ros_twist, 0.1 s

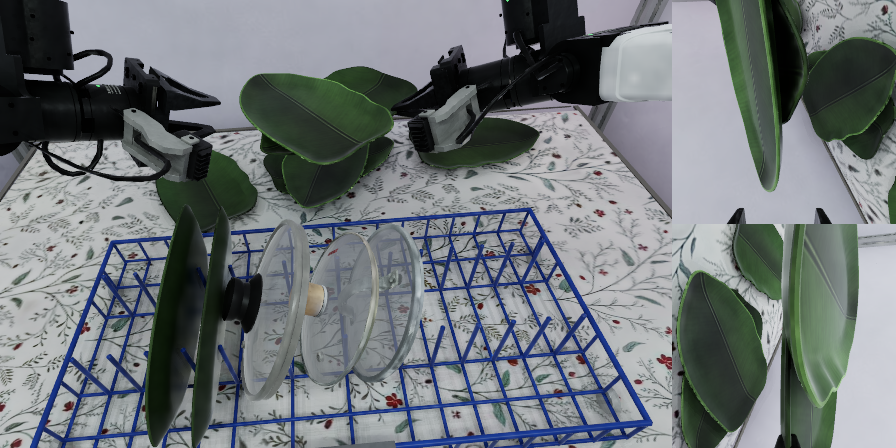R 530 -115 182, 38 83 -41, 26 33 91, 2. L 495 132 210, 53 -74 -41, -19 37 -91, 36. Camera 37 -11 486, 69 -1 -73, -6 -100 -3

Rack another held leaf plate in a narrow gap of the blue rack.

right_twist: {linear: {x: 0.000, y: 0.000, z: 0.000}, angular: {x: 0.00, y: 0.00, z: 0.00}}
right_gripper: {position: 0.000}
left_twist: {linear: {x: 0.034, y: -0.057, z: -0.039}, angular: {x: -0.01, y: -0.01, z: -0.04}}
left_gripper: {position: 0.036}
